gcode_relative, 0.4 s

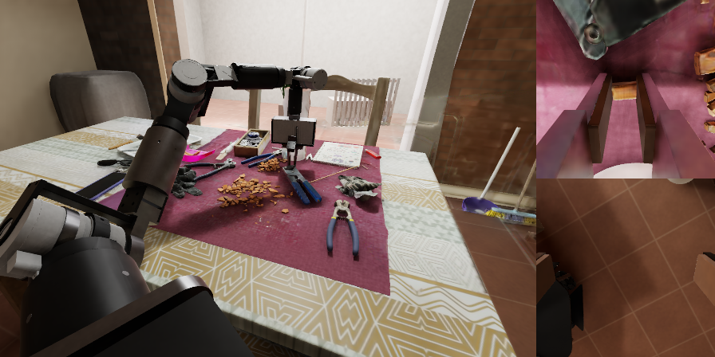R 333 -530 157, 29 4 -96, 1 -100 -4, 74. L 697 613 12, 0 0 -100, -59 81 0, 13. Base. Head 50 28. Camera 105 38 387, 57 68 -46, 77 -64 0

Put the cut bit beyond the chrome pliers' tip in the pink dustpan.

T2 G91 G1 X0.1 Y-0.3 Z8.7 A0.0 B0.2 C0.0 S11.2
